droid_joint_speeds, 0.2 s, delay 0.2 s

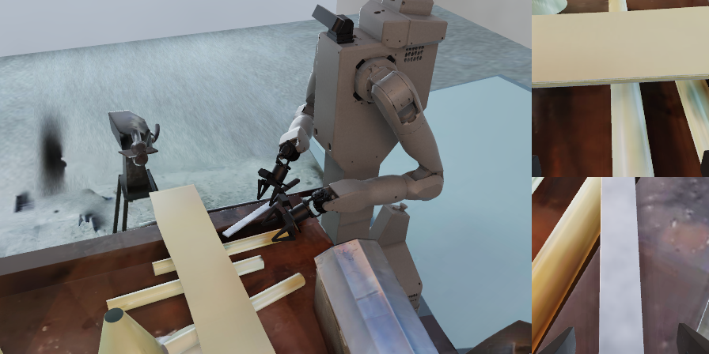R joints 1 -29 50 124 -48 -48 -45, 382 32 126, 61 32 -72, 46 -89 -1, 57. L joints -31 4 4 -126 3 26 0, 448 257 169, 93 3 -36, 1 -100 -4, 90. Camera 944 1553 1343, -29 -77 -56, -94 35 0

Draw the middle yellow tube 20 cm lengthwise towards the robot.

[0.08, -0.51, -0.18, 0.13, -0.10, 0.45, 0.17, 0.35, 0.00, 0.00, 0.00, 0.00, 0.00, 0.00, 0.00, 0.01]
